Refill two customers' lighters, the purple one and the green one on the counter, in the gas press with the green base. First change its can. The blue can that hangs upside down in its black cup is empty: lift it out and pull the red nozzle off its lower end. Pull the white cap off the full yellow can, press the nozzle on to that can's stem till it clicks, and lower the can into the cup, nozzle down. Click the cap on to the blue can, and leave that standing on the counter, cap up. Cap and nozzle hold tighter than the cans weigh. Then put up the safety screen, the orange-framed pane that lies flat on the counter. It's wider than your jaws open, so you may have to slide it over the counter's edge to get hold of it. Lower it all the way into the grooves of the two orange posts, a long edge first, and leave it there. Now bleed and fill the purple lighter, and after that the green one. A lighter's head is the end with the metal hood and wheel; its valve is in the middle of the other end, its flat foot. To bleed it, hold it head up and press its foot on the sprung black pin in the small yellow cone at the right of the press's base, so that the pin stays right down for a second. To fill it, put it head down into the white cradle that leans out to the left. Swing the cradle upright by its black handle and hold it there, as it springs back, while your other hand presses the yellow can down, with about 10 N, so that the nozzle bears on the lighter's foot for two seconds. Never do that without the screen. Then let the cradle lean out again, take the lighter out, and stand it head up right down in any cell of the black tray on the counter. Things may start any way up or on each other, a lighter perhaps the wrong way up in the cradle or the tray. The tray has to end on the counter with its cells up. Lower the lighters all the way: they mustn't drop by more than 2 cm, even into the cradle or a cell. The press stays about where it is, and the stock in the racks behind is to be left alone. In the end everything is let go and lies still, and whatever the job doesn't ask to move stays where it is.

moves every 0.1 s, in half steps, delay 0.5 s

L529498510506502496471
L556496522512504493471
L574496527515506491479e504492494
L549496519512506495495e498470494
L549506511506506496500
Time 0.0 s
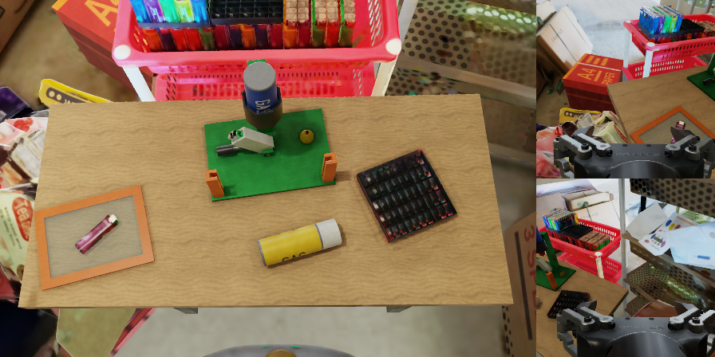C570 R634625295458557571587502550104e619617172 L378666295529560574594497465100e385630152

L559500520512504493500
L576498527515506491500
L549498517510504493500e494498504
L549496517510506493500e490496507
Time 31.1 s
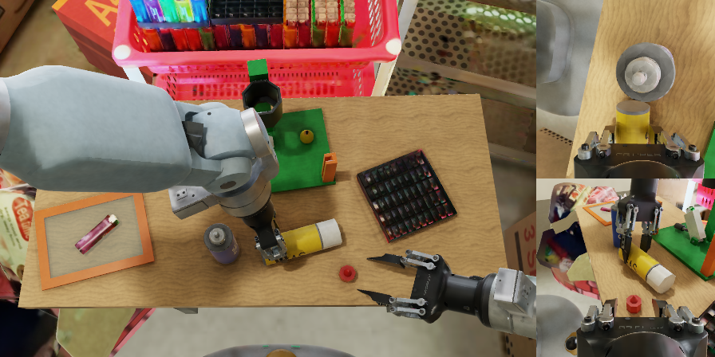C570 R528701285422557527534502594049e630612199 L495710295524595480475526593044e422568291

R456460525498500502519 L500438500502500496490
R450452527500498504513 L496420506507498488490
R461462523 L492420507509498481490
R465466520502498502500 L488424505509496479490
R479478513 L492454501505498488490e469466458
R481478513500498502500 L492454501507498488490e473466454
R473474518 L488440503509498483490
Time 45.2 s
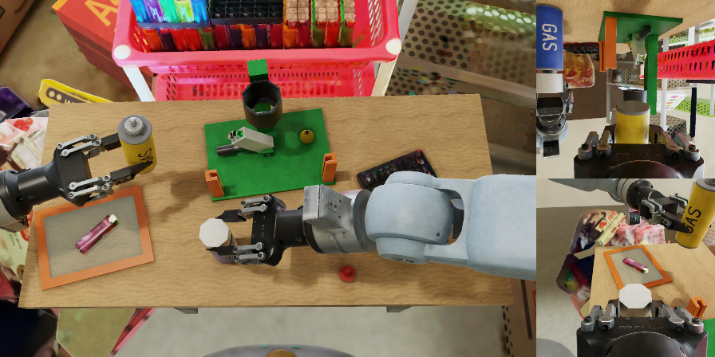C570 R471685297418556508510501600041e614607270 L450668325594500533467499594044e357644215

R502508500
R502506500
R502506500
R502508500
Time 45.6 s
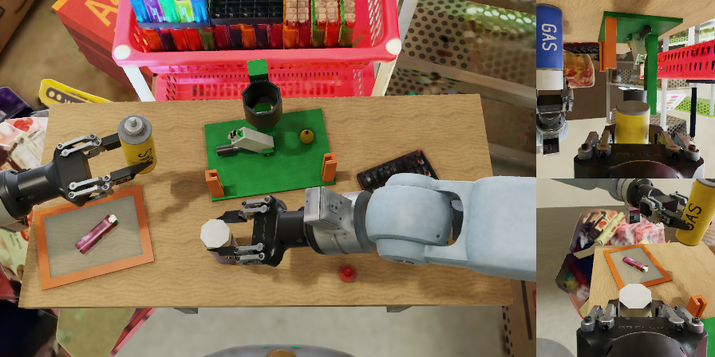C570 R471686297417556507510501600042e614608271 L450668325594500533467499594044e357644215

R502508500
R502506500
R502506500
R502508500
R502508500
R502506500
R504506500500498498528
R504508500500498498528
R502506500500500498524
R498500502500500500508
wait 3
R532464496
R564430492500502502500
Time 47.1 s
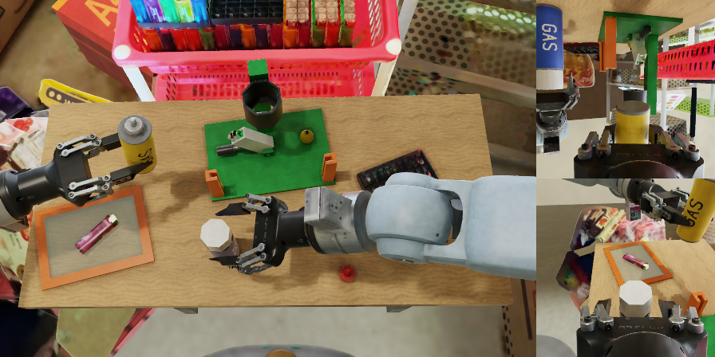C570 R472687297418557507509501600067e615607269 L450668325594500533467499594044e357644215

R572456493502508502500
R565502484502508500500
R563528478500508500500
R537516488
R539520485498506500500
R553524485500506500500
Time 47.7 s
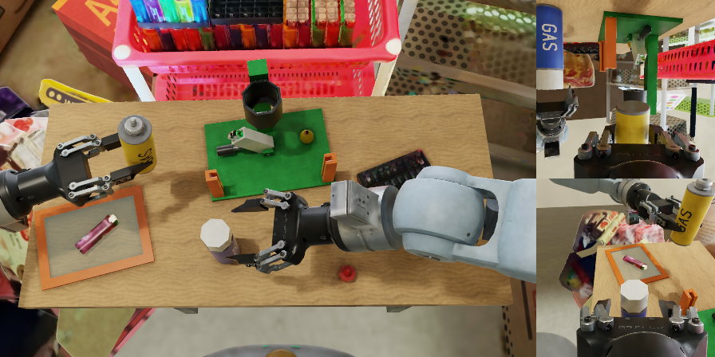C570 R482679297418556509512501599067e621606258 L450668325594500533467499594044e357644215

R563532482498510500500
R539520487498506500500
R537522486498506500500
R551526487500508500500
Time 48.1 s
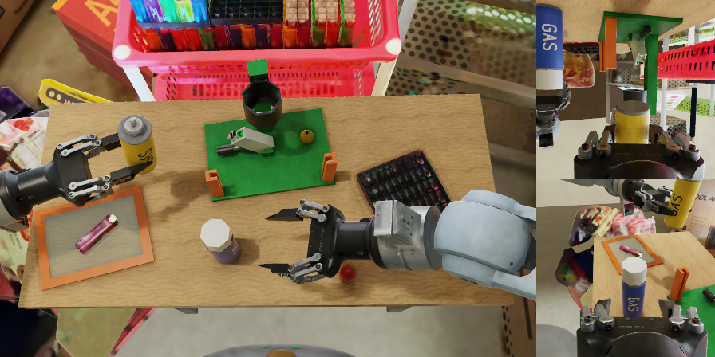C570 R492684294418556513516500599067e628608243 L450668325594500533467499594044e357644215

R563534482498510500500
R541520489
R542522491500506500500
R553528489500508500500
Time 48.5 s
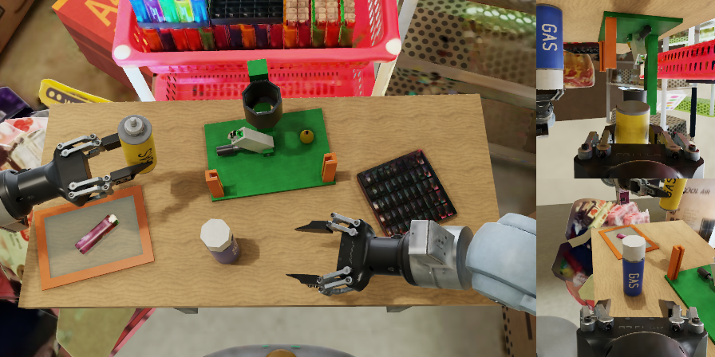C570 R502689291419556517520500598067e631610229 L450668325594500533467499594044e357644215

R563536486498510498500
R544524491500508498500
R534518494500506500500
R534516492500504500500
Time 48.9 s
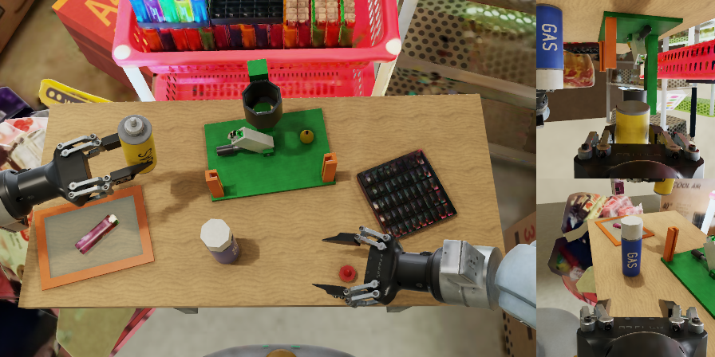C570 R514695287420556521526501597067e631612214 L450668325594500533467499594044e357644215

R534518494498506500500
R526514496
R522512497
R520510497500502498500
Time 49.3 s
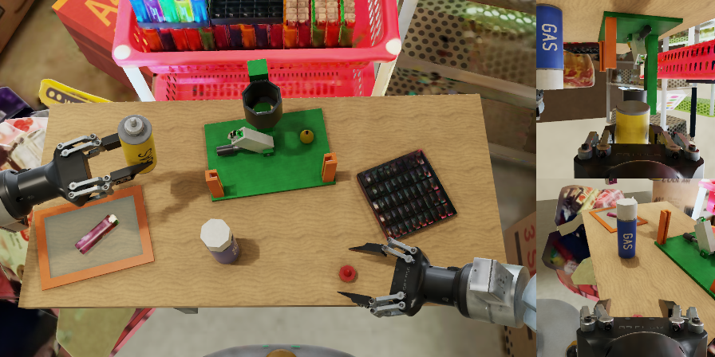C570 R522699285421557524530501596067e631613204 L450668325594500533467499594044e357644215

R516508497
R512506499500502500500
R512506499
R512508497500502500500
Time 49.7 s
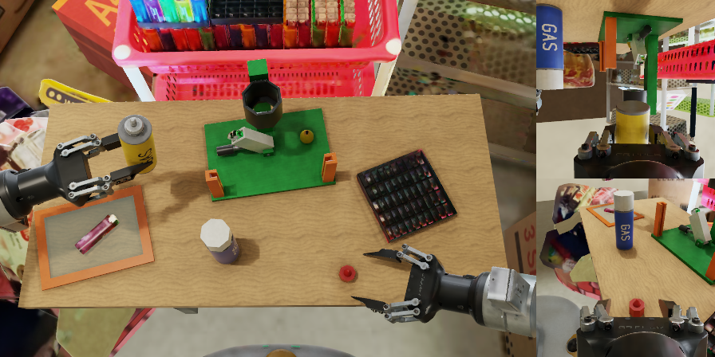C570 R528702284422557525532502595067e630613199 L450668325594500533467499594044e357644215

R512506497
R508504499
R504502502
hold
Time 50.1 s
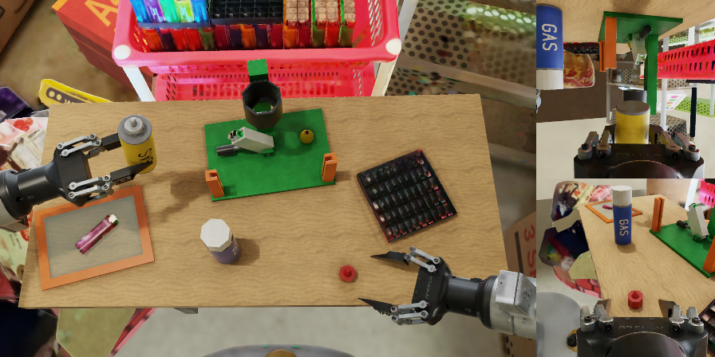C570 R530703284422557526533502594067e629613197 L450668325594500533467499594044e357644215

hold
hold
R484512505500502500483
R473520510500502500483
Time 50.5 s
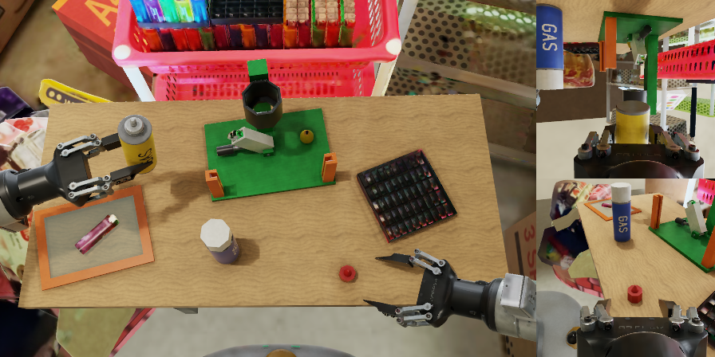C570 R531704283422557527534502594067e629613197 L450668325594500533467499594044e357644215

R468520506500498500487
R476518506
R488512503
R490510503
R488508505
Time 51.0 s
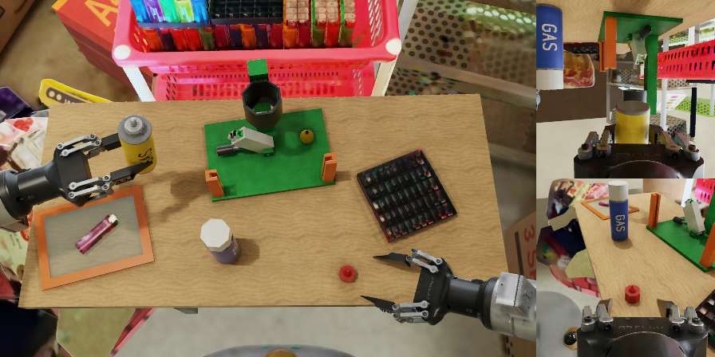C570 R529706285423557528535501594054e630612201 L450668325594500533467499594044e357644215

R488508503
R490508503
R490508503
R492508501
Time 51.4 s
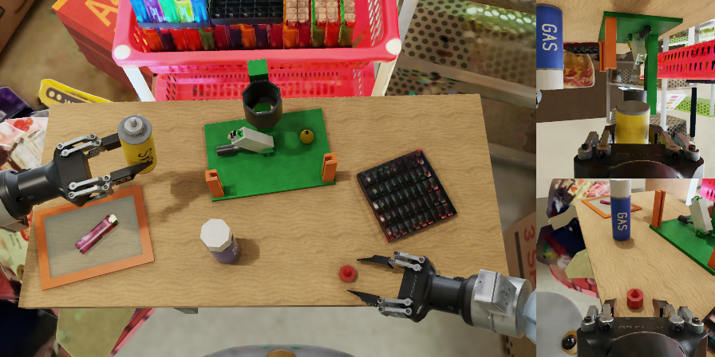C570 R525709286422557527534501594050e631612209 L450668325594500533467499594044e357644215

R492508501
R494506502
hold
hold
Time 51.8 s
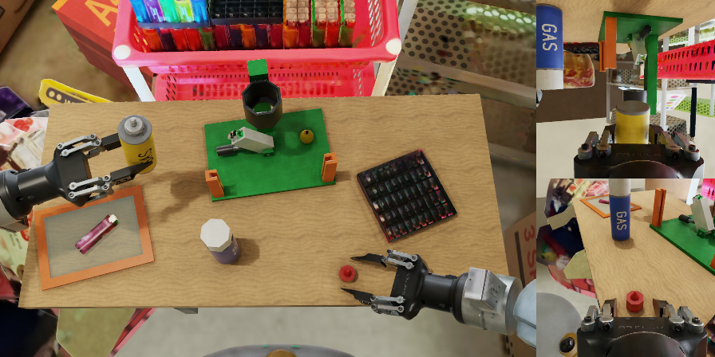C570 R522710287422557527534501594050e632612215 L450668325594500533467499594044e357644215

hold
hold
R500500500500502500460
R500500500500502500460
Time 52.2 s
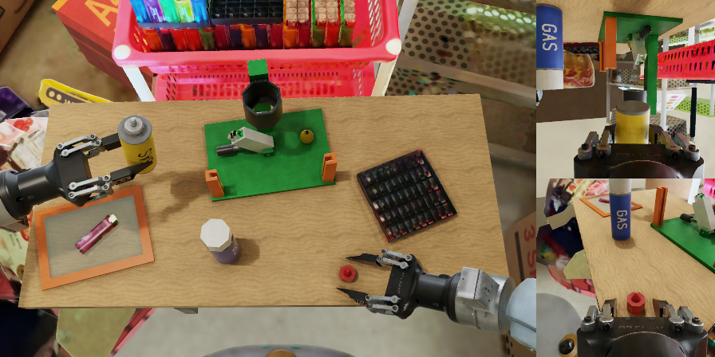C570 R521711287422557527533501594050e632612217 L450668325594500533467499594044e357644215

R500498498498500500461
R500498498500500500477
R500498500500500500477
R498498500500500500477
hold
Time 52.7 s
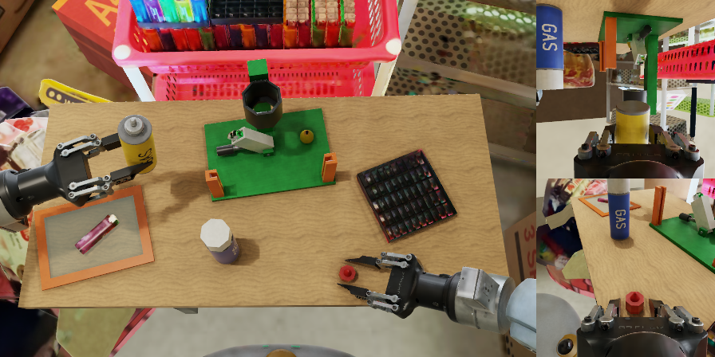C570 R522711287423557528534501594024e632612217 L450668325594500533467499594044e357644215

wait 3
R498468502
R498438502
R471414522
R446410536502502504490
R427412541502500506490
R419418543500500506490
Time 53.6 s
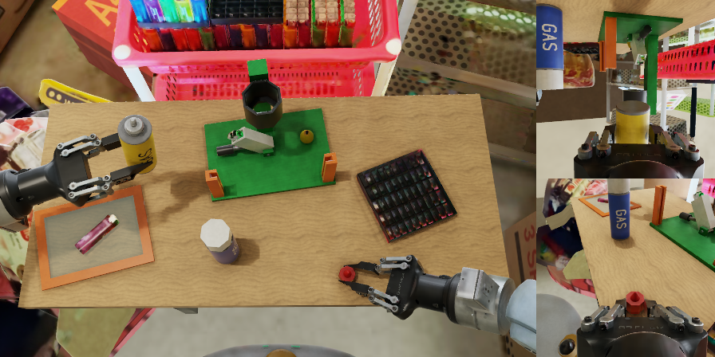C570 R522710286423558526534503594024e632612216 L450668325594500533467499594044e357644215

R417420546500500506490
R419420545502502506490
R421422545502502506490
R419422543500500506490
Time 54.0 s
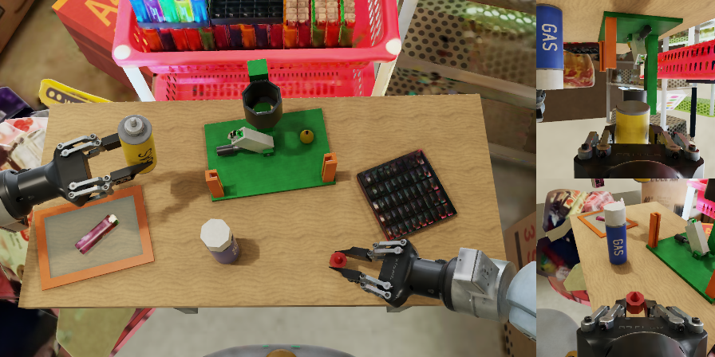C570 R511692293422556528536505593024e631611219 L450668325594500533467499594044e357644215

R419422545500500504490
R421424549500502504490
R421422551502504506490
R423422551502504506490
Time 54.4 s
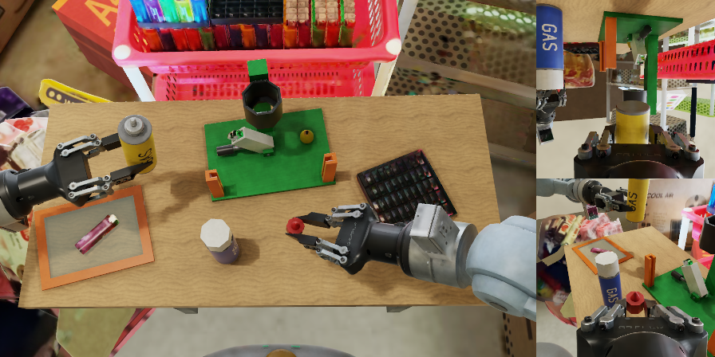C570 R497679301420553529538507592024e629607236 L450668325594500533467499594044e357644215

R423422551500502506490
R423420553500502506490e447478574
R421420555502504506490e442478570
R419420551500504506490
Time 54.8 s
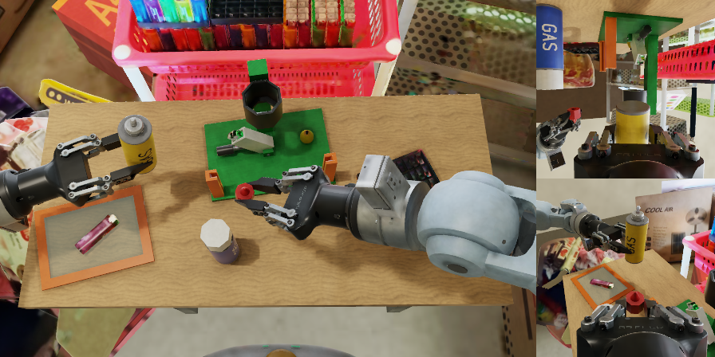C570 R478662311419550530540511591024e620600258 L450668325594500533467499594044e357644215

R442450538
R470474528
R483494517
R485496511500502502490
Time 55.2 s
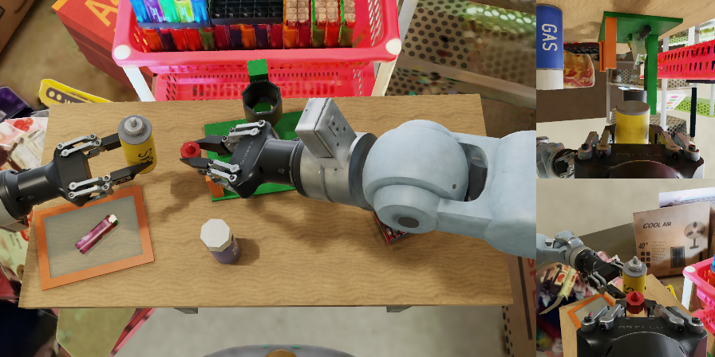C570 R463649319418548530541513590024e611595271 L450668325594500533467499594044e357644215

R487496509
R489498509
R489494509
R489496509
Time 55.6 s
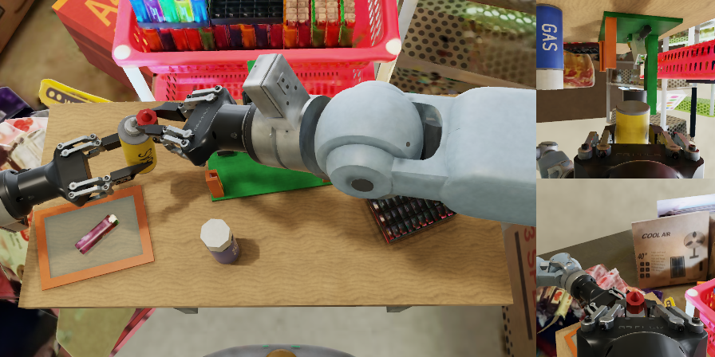C570 R455643324417547531541513590024e603592279 L450668325594500533467499594044e357644215

R489496509500502504490
R494496506
R498498504
R500496502
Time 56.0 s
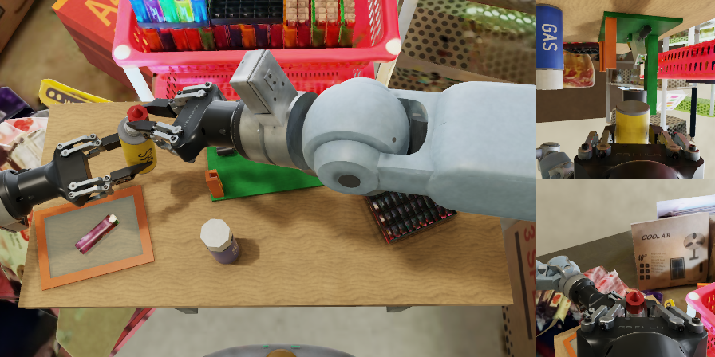C570 R452643325417547531542513590024e601592281 L450668325594500533467499594044e357644215

R500496502
R500496502
R500498502
R500498502
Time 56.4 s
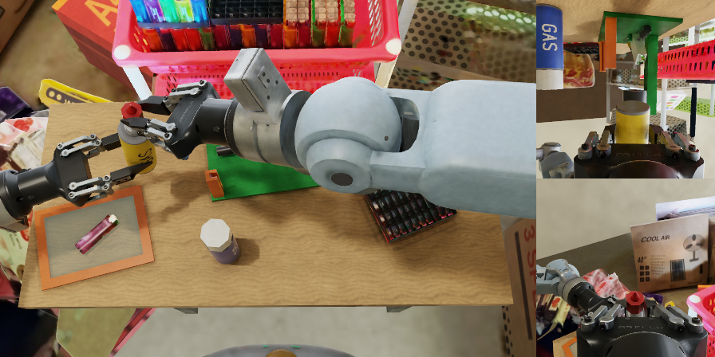C570 R451642326417545532542514590024e600593282 L450668325594500533467499594044e357644215

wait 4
R498504502
R498508502
R496514500
R496518498
R498522498
R498520498
R498514498
R500512496
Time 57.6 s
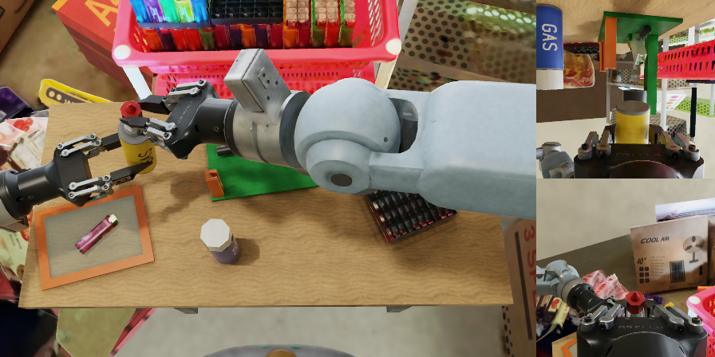C570 R450643326417545532542514590024e600593283 L450668325594500533467499594044e357644215

R500514496
R500516496
R500518494
R500518494
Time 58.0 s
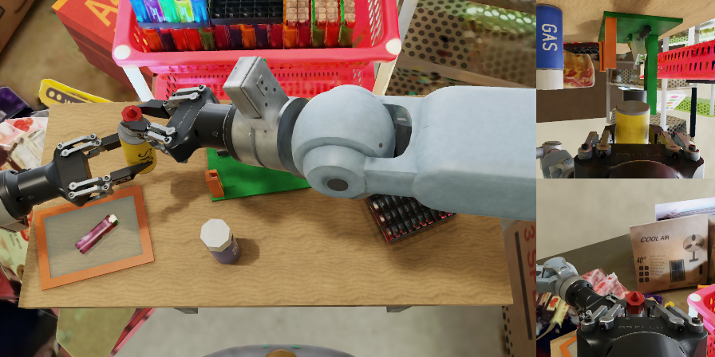C570 R450646326417545532542514590024e599595284 L450668325594500533467499594044e357644215

R500516494
R500514496
R500512496
R502512494
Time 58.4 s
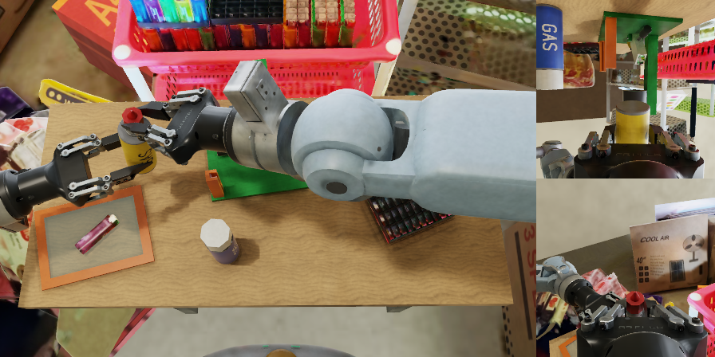C570 R450647326417544533542514590024e599595284 L450668325594500533467499594044e357644215

R502512494
R502512496
R502512496
R502512496
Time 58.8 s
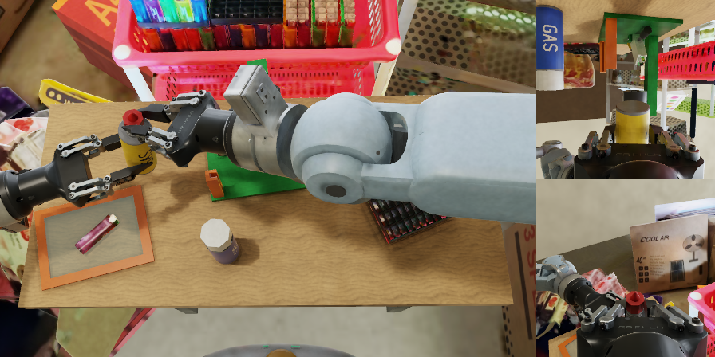C570 R450648326416544533542514590024e599596284 L450668324594500533467500594044e357644215

R502512496
R502512496
R502510496
R500508496
R500508496 L500496502
R500508496
R500508496
R500508496
R500506496 L500496502
R500506496 L500496502
R500506496 L500496500
R500506496
R500506496
R500506496498498498527
R500506496498498498527
R500504498498500498523
R500494504500500500507 L500508498
R500492504 L500508498
R500492506 L500506498
R500492506 L500506498
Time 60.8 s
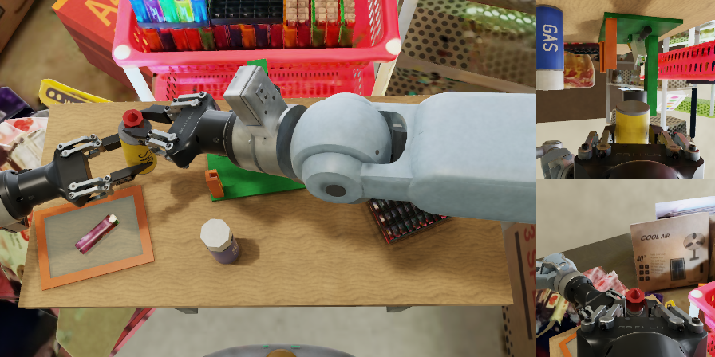C570 R450650325417546531542514590043e599596284 L450667325594499533467499594044e357644215

R500492504 L500506498
R508486503 L500506498
R514478501504502502500 L500504498
R516470501 L492480497496500498490
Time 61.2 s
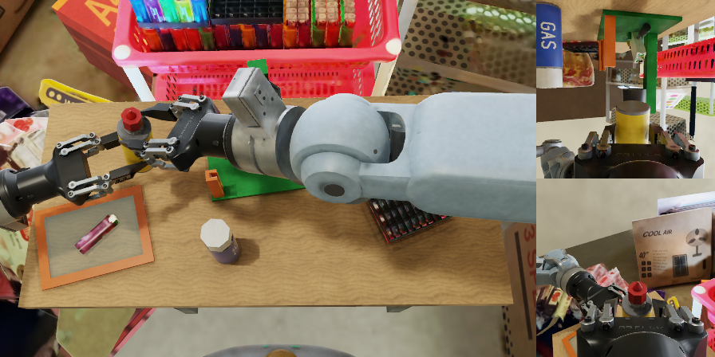C570 R450650325417546531541515590049e599596284 L450667325594500533467499594044e357644215

R514468497 L484454495494500498490
R514468497 L498458500482498495490
R514466497 L514478503469496490490
R514466497 L524490502463498486490
R514464499 L524488504461498487490
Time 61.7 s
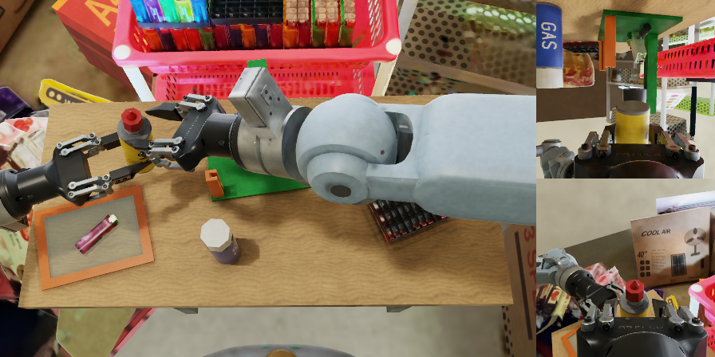C570 R453649324417547532542514589049e601595282 L449664324594499533467501594044e357641215

R514466499 L523484509463496488490
R516466499 L522484507465498488490
R516468499 L524484506465498488490
R516468499504502504500 L523484509463496486490
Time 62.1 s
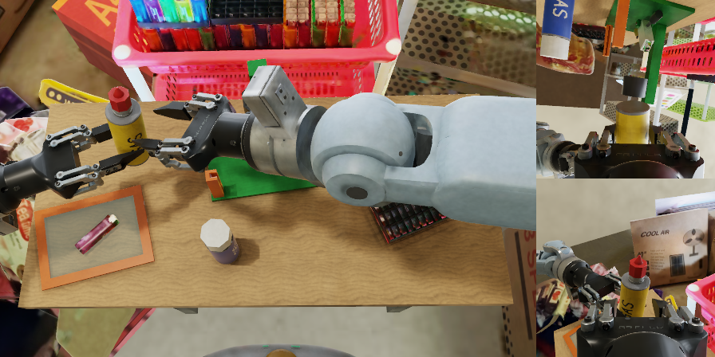C570 R456646323417547532542515589049e604594278 L451659325594499535466525591044e355636215

R516468499 L524484506465498486490
R516470497 L524486504465498488490
R516468499 L524482506465498486490
R516470499 L524484504465498488490
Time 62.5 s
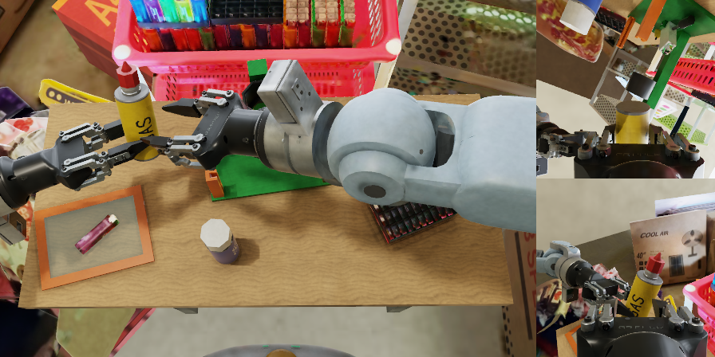C570 R460643322417546532543515589049e608593275 L455655327592501538467552579044e355636216

R518470499 L524484506463498486490
R518470499 L524484504463498486490
R518470499 L524482506465498488490e497492514
R518472499 L524482504465498488490e497486518
